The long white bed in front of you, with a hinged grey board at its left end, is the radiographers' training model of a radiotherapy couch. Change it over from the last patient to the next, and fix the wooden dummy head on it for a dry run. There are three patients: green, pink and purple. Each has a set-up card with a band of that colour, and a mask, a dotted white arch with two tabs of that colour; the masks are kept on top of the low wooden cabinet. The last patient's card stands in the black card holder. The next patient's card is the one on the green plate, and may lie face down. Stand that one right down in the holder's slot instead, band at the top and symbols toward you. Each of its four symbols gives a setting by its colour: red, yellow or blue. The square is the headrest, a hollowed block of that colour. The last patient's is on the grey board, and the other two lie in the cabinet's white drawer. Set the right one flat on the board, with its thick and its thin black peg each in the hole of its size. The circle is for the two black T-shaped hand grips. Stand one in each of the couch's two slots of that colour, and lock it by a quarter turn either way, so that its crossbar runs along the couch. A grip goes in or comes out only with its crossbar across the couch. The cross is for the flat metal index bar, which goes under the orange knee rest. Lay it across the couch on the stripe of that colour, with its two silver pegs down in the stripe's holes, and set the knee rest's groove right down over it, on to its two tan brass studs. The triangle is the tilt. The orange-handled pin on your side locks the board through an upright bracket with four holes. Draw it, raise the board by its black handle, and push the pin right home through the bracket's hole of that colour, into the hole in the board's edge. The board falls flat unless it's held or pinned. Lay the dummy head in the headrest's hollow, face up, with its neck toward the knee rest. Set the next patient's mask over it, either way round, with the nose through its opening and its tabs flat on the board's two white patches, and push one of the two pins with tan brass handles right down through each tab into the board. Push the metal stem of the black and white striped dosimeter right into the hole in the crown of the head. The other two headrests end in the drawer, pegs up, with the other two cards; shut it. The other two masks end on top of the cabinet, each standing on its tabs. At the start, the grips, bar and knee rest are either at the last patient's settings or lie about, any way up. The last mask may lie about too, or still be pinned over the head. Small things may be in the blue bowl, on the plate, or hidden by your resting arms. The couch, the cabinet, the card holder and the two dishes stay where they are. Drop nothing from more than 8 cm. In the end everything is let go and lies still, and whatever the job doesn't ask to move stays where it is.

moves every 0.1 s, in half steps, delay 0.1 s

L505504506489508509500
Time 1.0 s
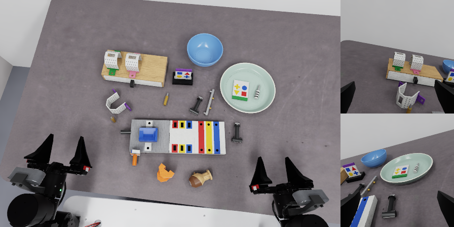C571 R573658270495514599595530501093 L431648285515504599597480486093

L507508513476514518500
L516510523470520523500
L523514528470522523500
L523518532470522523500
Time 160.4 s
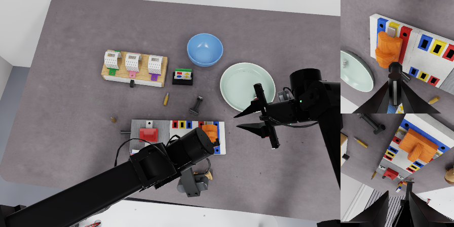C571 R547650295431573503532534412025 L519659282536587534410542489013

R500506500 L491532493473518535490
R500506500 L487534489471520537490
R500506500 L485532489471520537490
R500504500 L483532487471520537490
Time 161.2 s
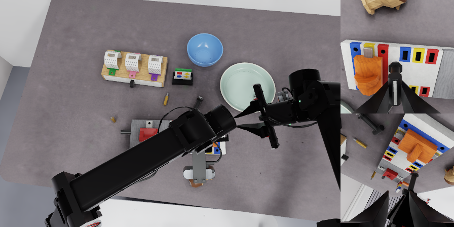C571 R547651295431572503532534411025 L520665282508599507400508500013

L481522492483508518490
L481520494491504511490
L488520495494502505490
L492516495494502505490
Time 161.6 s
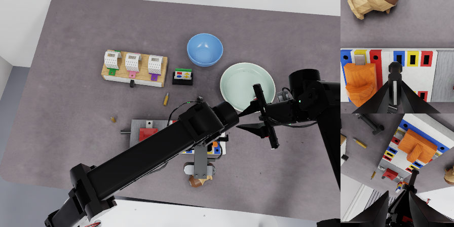C571 R547651295431572503532534411025 L518669282500600501400500503013

L494506497
L494502497
L492506495494500505490
L491506493494500505490
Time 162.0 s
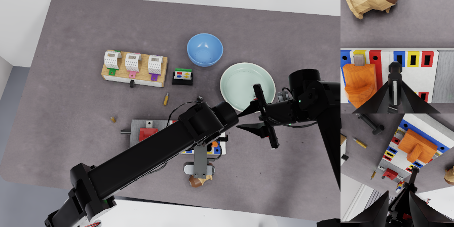C571 R547651295431572503532534411025 L518669282501600501400501504013

L489508493494500505490
L493506495
L496504496
hold
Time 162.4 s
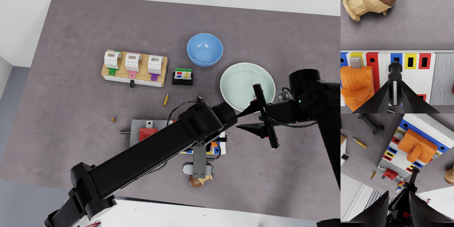C571 R547651295431572503532534411025 L517670282499600499400499503013

hold
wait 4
L498502500
L498506500
L500508502
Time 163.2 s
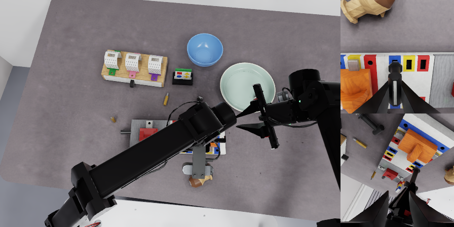C571 R547651295431572503532534411025 L517671281498600498400498503013

L502508502
L502506502
L502508502
L502510500
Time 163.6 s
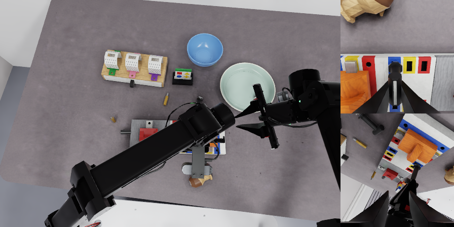C571 R547651295431572503532534411025 L517673281499600498400499503013

L500512500
L500510500
L500504500
L500504500
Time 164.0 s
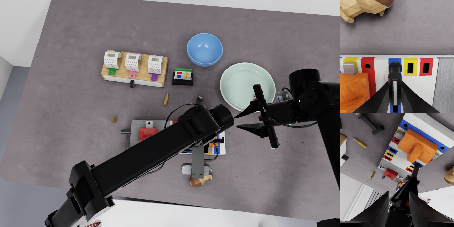C571 R547651295431572503532534411025 L517675281499600498400499503013

L502504500
L502504500
L500504500
L500504500
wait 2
L500504500498454502490
L500504500498410502490
L500504500498382502490
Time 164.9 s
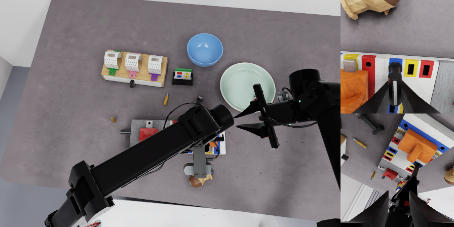C571 R547651295431572503532534411025 L517675282500600498401499487013

L500504500498376502490
L500504498498374502490
L500504498498374502490
L500504500498374502490
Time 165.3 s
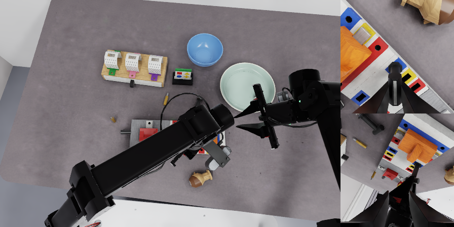C571 R547651295431572503532534411025 L516675282501600498445499417013

L500504500498374502490
L500504500498420500490
L500504500498464500490
L500504500500490500490
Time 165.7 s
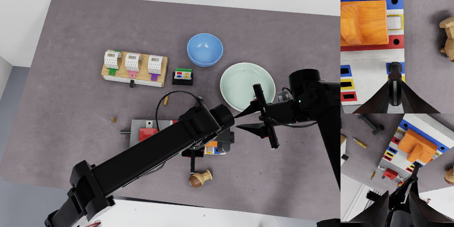C571 R547651295431572503532534411025 L516675282501600498493498400013

hold
hold
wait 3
R495508508505492488500 L500504500500498500514
R489516517508484477500 L500504500500498500513
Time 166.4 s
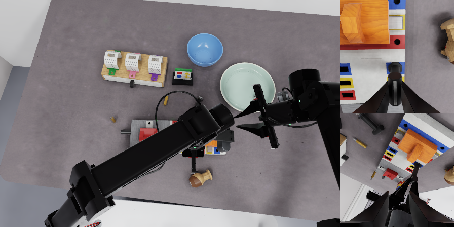C571 R547652296432574502533533412025 L516675282501600498496498400015

R482524528509478469500 L502502500500498500509
R481530536511478467500 L504496504
R477536540511476467506 L504468504
R476538544511478467506 L502444502
